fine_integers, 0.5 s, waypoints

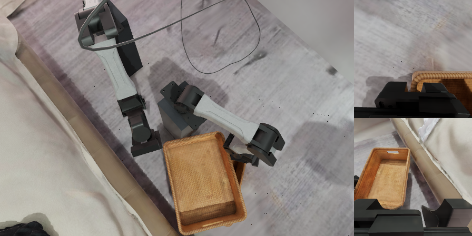R 198 276 349, 28 63 -72, 91 -41 0, 55. L -91 553 75, -18 42 -89, 85 52 8, 7. Camera 172 411 1252, -15 -17 -97, -75 66 0
19826,27567,34871,-21762,-14032,-8691,5489,-9129,55337,7550,-13200,-24039,-4109,667

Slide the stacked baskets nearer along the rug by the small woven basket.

19878,27568,34882,-21771,-14024,-8737,5488,-9096,55847,7874,-13404,-23907,-4298,0
